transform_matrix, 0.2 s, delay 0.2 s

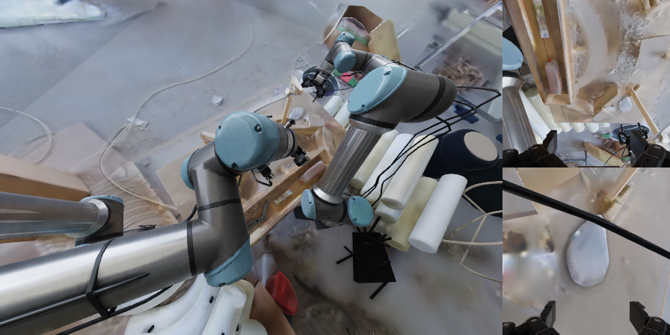R 699 -537 72, -14 19 -97, 68 73 4, 88. L 255 -203 374, 31 -59 -74, 88 47 0, 88. Camera 74 -3 765, 29 -13 -95, -17 -98 9
right matrix: -0.715 0.684 -0.145 0.699 0.658 0.728 0.193 -0.537 0.238 0.043 -0.970 0.072; gripper: 0.088
left matrix: -0.350 0.883 0.314 0.255 0.653 0.470 -0.594 -0.203 -0.672 -0.003 -0.741 0.374; gripper: 0.088

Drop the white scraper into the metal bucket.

right matrix: -0.688 0.669 -0.281 0.644 0.621 0.743 0.250 -0.495 0.376 -0.003 -0.927 0.085; gripper: 0.087
left gripper: 0.087
